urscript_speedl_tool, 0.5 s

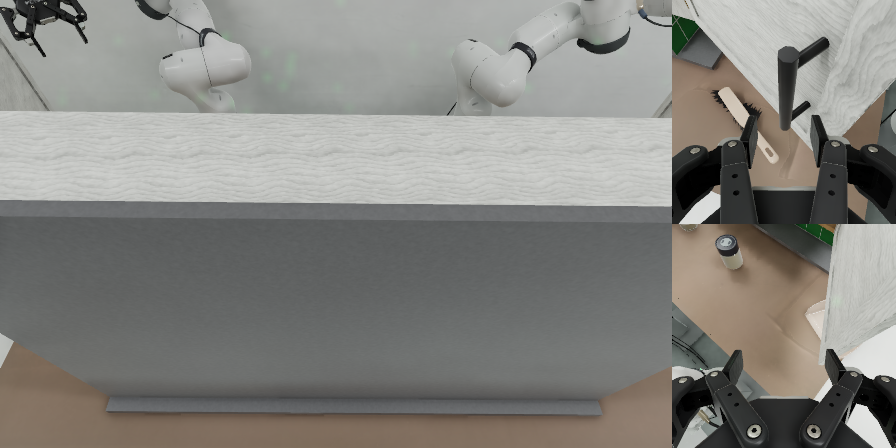R -590 473 837, 43 74 -51, -76 -1 -65, 87. L 792 487 691, -72 65 -25, -34 -1 94, 45. Camera 879, 1 80 60, 100 -1 0

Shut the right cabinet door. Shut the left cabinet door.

speedl(in_tool([0.015, 0.212, 0.047, 0.48, 0.21, -0.49]), a=5) # right
rq_move(0) # right
speedl(in_tool([0.000, 0.000, 0.000, 0.00, 0.00, 0.00]), a=5) # left
rq_move(125) # left
